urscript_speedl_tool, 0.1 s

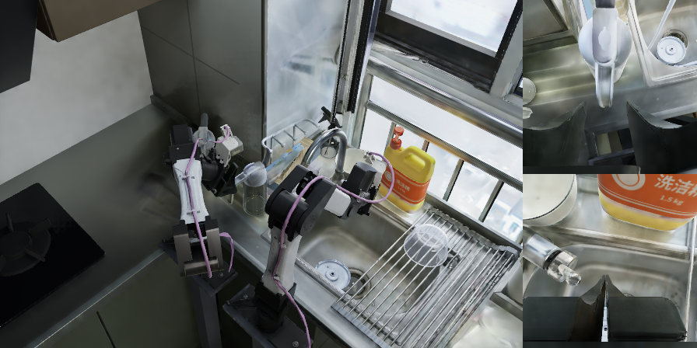R 302 1062 925, 48 55 68, 82 -1 -57, 0. L -88 969 913, 68 59 44, 55 0 -84, 50. Camera 1126, 0 71 70, 100 0 0

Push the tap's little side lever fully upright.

speedl(in_tool([0.017, -0.055, 0.011, -0.05, -0.03, 0.01]), a=5) # right
rq_move(255) # right
speedl(in_tool([0.005, 0.000, 0.005, 0.00, 0.00, 0.00]), a=5) # left
rq_move(108) # left
